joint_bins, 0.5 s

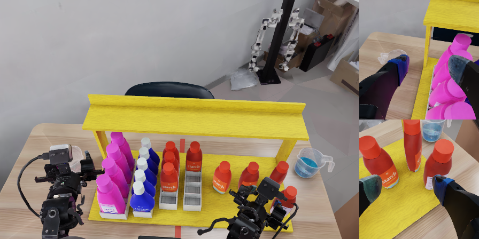R joints -17 2 1 120 -3 -36 -33, 284 -252 199, 73 -48 -49, -55 -83 0, 60. L joints 9 -25 -21 128 -26 9 44, 322 280 312, 93 18 -31, 19 -98 1, 47. Camera -79 -25 940, 65 4 -76, 5 -100 0

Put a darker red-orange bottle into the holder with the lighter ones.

131 123 149 127 130 132 126 171 128 128 128 128 128 128 128 134
